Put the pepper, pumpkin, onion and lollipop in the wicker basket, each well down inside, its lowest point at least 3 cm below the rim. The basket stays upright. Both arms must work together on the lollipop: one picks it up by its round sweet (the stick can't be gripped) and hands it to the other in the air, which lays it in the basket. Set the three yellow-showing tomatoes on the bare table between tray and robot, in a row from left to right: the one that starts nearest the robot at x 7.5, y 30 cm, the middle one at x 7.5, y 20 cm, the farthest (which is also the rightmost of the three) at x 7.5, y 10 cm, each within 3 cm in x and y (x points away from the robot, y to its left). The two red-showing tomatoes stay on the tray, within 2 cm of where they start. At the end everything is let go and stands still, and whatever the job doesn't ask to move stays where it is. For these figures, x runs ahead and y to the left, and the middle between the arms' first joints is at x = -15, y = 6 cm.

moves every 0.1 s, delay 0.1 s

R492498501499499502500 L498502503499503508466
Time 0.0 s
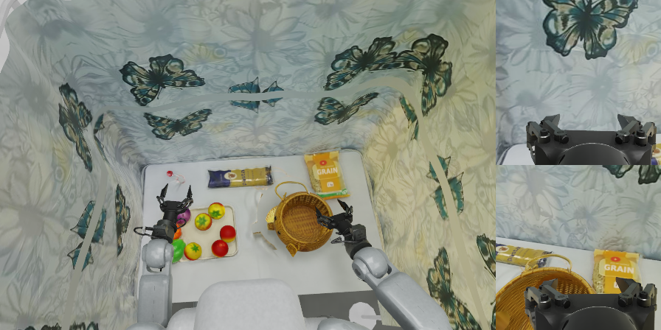C567 R566796341476558578595499530090e624714209 L426794363509527596600498491089e416791205

R484496502498498503500 L495504507497505516466
R479493503498497504500 L494504509496506518476
R478493503498497504500 L497503509497507518493e460491517
R478493503498497504500 L496504509497507518500e460489517
R478493504499498504500 L495505509496506518500
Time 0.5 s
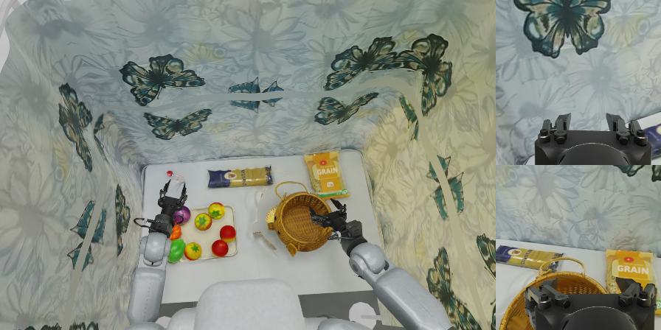C567 R558794341470559575594506532090e625715212 L424796366510534593595525481056e402788211

R479493504499498504500 L495505509496506518500
R478494503498497504500 L496504509496507518500
R478495502498498503500 L495505508496507518500
R478494503498498503500 L495504509496507518500
R477494502498498504500 L495506508495507517500
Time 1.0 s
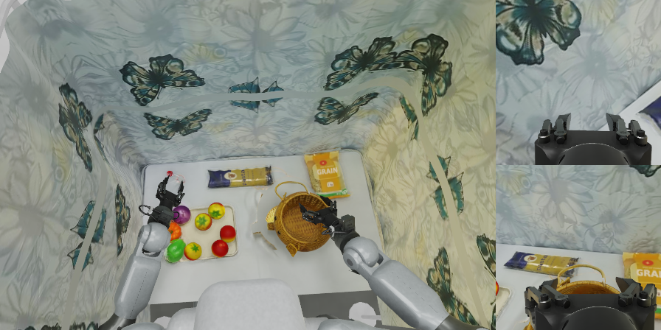C567 R548791343464559572593514535090e626714220 L421799370508543590579553468056e386782222

R478494503498498504500 L494505509495508517500
R478494503497498504500 L494505509495508518500
R479494503498499504500 L493505509495507518500e495495519
R479493503498499504500 L495506508495507516500
R478495501497499504500 L495506509494508516500
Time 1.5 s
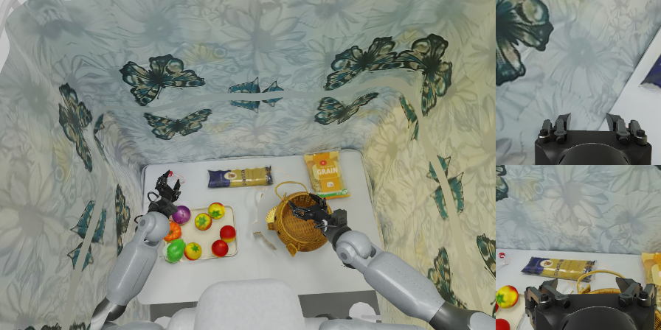C567 R538789345458559569591523535090e627713228 L419801375504553585553571453056e378775233

R478494503498499503500 L493506509493508517500
R478494503498499503500 L493506509493508516500e494490522
R477494502498499504500 L495507508493509515500e497492521
R478494502498499504500 L494507508493509515500
R478494502497499504500 L493507508492509515500
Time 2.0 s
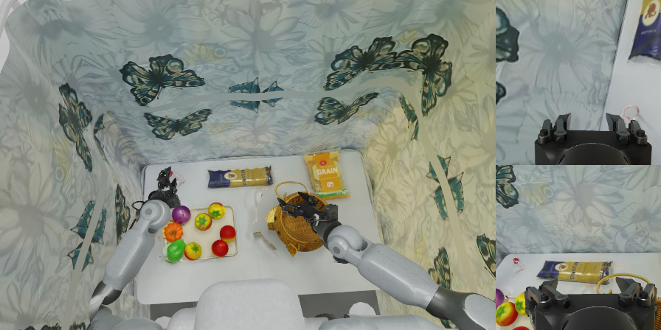C567 R528786346454559566589531534090e627711239 L417805379500563577522575438056e373769245

R478493503497500504500 L492507509491509515500
R479493504498500503500 L493507509491510514500e504496522
R479494503497500503500 L492507509491510514500e507499520
R479494502497500504500 L494508508491509512500
R479494503498500504500 L494506509491510512500
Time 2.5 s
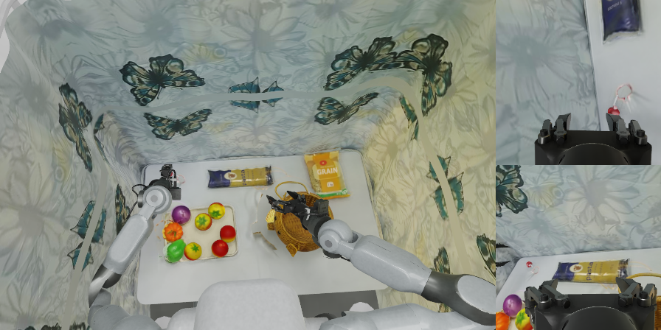C567 R517783347450559563586540531090e626708250 L414809382495574567490566426056e373764257

R480495503497500504500 L494508508490511512500
R479495503497500504500 L493508509489511512500
R480495504497501503500 L493508509489511511500
R479496502496501503500 L493507509490511511500
R479495502497500504500 L492508508489511510500
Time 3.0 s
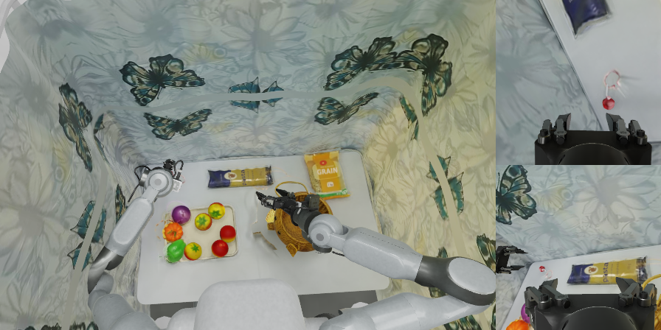C567 R507780349447559561583548527090e623705260 L411814386491584553460546421056e376758269

R480495502497500504500 L494509507488511510500
R483497502497501503500 L493508508488511509500
R485497502498500502500 L493509508488512508500
R486497502498500502500 L492509508488512508500
R486496503498501503500 L492509507488512507500e512481525
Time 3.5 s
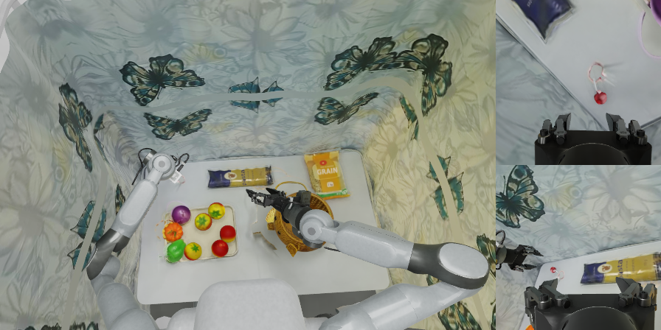C567 R499778350444559558581555523090e619703268 L409818389486592537436520426056e382752281

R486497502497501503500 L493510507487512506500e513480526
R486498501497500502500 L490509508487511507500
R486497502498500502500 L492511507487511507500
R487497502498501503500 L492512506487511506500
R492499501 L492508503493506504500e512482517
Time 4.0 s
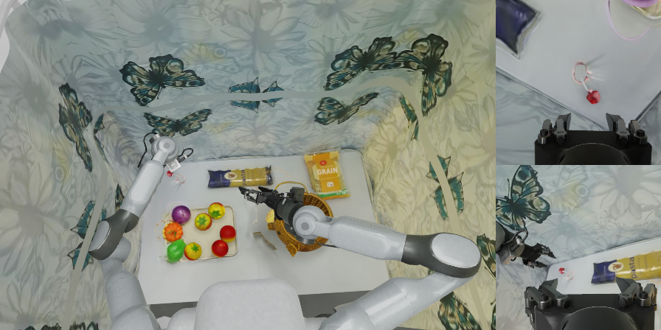C567 R492776351441558556578560519090e616702274 L406823393481597518419495442056e391745293

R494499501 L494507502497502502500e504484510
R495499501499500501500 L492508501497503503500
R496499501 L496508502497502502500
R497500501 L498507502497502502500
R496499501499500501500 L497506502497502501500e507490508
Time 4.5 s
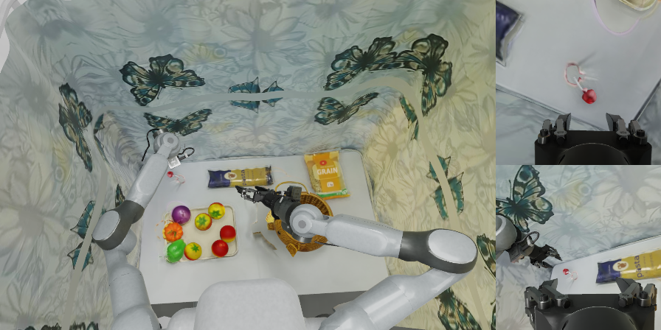C567 R490776351441558556577561518090e615702277 L405828394479597513415488448056e396740299

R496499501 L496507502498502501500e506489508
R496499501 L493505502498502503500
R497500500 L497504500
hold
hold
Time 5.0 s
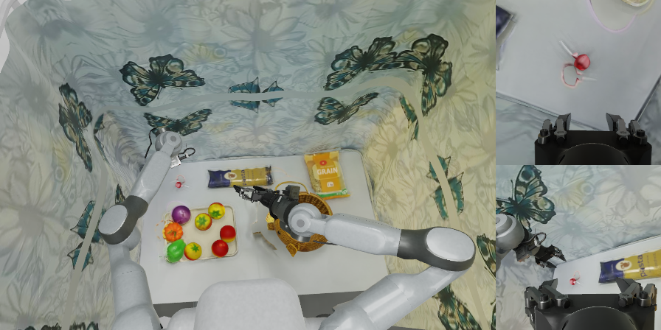C567 R488775351440558555576562518090e614702278 L404830394477597510414485451056e400737301

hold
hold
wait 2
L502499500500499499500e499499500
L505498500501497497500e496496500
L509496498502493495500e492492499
